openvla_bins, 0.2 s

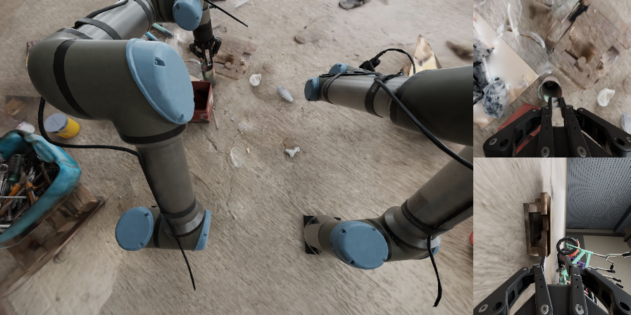R 669 -272 704, 98 11 19, 22 -30 -93, 45. L -126 -440 784, 3 32 95, 95 -29 7, 20. Camera 749, -3 -31 -95

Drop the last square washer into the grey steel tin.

128 128 128 129 127 129 130 121 127 135 128 128 128 0
